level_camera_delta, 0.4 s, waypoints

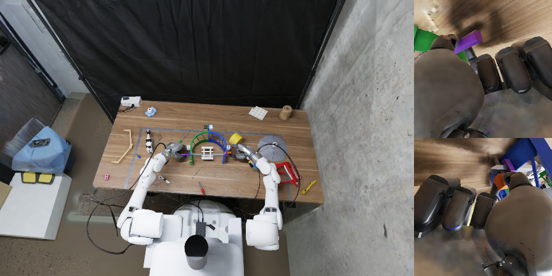R 163 1330 680, -64 77 1, -4 -2 -100, 11, tips -67 -153 227, -66 -171 228, -31 -138 134, -12 -143 127, 7 -146 125. L -132 1352 679, 39 92 -1, 4 0 100, 14, tips -49 158 217, -49 182 219, -18 147 127, 0 153 117, 17 159 112. Camera 1378, 1 86 51, 100 -1 0

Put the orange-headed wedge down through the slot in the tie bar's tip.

R493499506501502500489t500500500i500500500l500500500 L494499512501502500486t500500500i500500500r500500500
